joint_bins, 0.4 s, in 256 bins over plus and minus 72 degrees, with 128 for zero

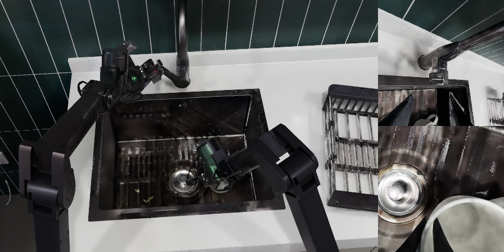R joints 31 129 65 3 8 15, 399 -73 -147, 45 13 -88, 28 -96 -1, 10. L joints -19 117 101 -16 16 -40, 557 72 143, 67 -53 -52, -6 -73 68, 44. Camera -219 34 981, 58 -4 -81, -7 -100 0

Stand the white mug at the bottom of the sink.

128 128 128 128 128 128 0 128 128 128 128 128 128 130
